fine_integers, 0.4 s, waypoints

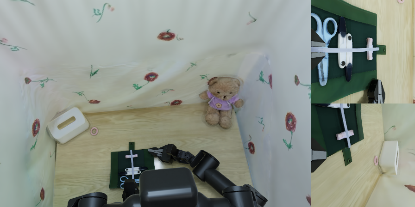R 321 39 20, 29 89 -36, 95 -31 0, 0. L 151 136 50, 66 2 -75, 3 -100 0, 10. Camera 9 30 1366, 40 -2 -92, -5 -100 0
32050,3868,2007,-17481,-12651,-11972,0,15114,13629,5024,-29251,-385,-11087,1013

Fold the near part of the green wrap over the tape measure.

32050,3868,2007,-17562,-12672,-11909,0,17062,13500,7625,-30378,-340,-7802,738
